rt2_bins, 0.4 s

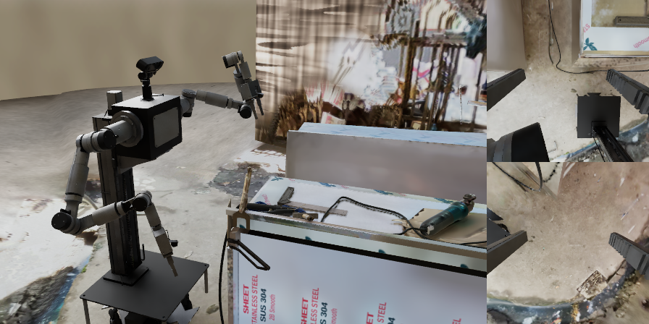R 405 -402 -144, 33 1 -95, 62 -76 21, 92. L 486 391 295, 34 -3 -94, 0 -100 3, 92. Base. Camera 1163 -1642 819, -33 88 -34, 94 35 0

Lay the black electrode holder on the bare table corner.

0 128 128 127 128 128 128 0 128 128 128 128 128 128 0 133 126 126
